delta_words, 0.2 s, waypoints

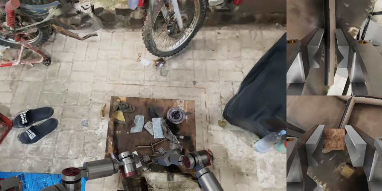R 66 1406 298, -38 89 27, 79 16 59, 26. L 14 1432 253, 27 96 6, 37 -5 -93, 15. Camera 1450, 0 90 44, 100 0 0

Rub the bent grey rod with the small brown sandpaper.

R right 2 down 6 away 4 tipaway 0 close 4 L right 1 up 1 tipaway 0 close 15
